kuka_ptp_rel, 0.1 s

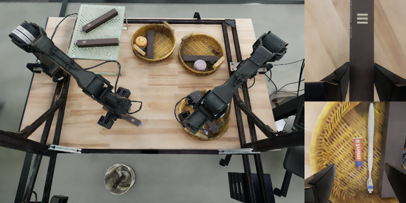R joints 44 109 83 -67 3 111, -227 -209 85, 9 1 -100, 38 -93 3, 62. L joints -33 106 67 -34 0 -7, -213 129 56, -16 -27 -95, -90 43 3, 27. Camera -438 -11 854, 34 0 -94, 0 -100 0

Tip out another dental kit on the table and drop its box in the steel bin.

L: PTP_REL {A1 1.77, A2 0.65, A3 1.27, A4 -2.11, A5 -0.59, A6 -5.14}
L: GRIP(22.4)
